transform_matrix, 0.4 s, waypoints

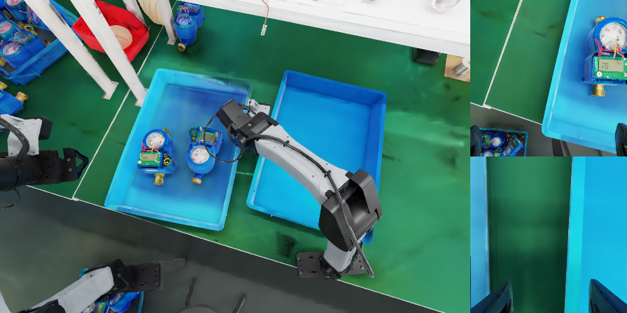R 389 -121 119, 44 -24 -87, -29 -95 12, 55. L 274 352 300, 46 -1 -89, -1 -100 1, 95. Camera 70 -38 802, 35 -1 -94, -7 -100 -2
right matrix: 0.853 -0.288 0.436 0.389 -0.199 -0.951 -0.237 -0.121 0.483 0.116 -0.868 0.119; gripper: 0.055
left matrix: 0.887 -0.005 0.462 0.274 0.000 -1.000 -0.012 0.352 0.462 0.011 -0.887 0.300; gripper: 0.095

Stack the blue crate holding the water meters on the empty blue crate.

right matrix: 0.824 -0.274 0.496 0.385 -0.230 -0.962 -0.150 -0.086 0.518 0.009 -0.855 0.119; gripper: 0.056
left matrix: 0.856 -0.138 0.498 0.336 -0.087 -0.988 -0.125 0.329 0.509 0.064 -0.858 0.213; gripper: 0.059
